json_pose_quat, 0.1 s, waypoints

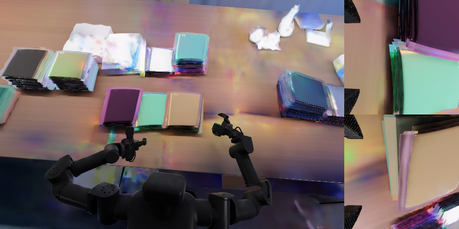R 582 -316 146, 67 33 -67, 75 -28 61, 105. L 410 237 139, 57 5 -82, 9 -100 0, 105. Camera 17 -22 1331, 45 2 -89, 7 -100 1
{"right": {"position": [0.582, -0.316, 0.146], "rotation": [0.099, 0.695, 0.593, 0.394], "gripper": 0.105}, "left": {"position": [0.410, 0.237, 0.139], "rotation": [0.015, -0.952, -0.043, -0.302], "gripper": 0.105}}

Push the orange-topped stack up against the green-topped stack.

{"right": {"position": [0.583, -0.319, 0.146], "rotation": [0.102, 0.697, 0.592, 0.392]}, "left": {"position": [0.410, 0.236, 0.139], "rotation": [0.014, -0.953, -0.039, -0.302]}}
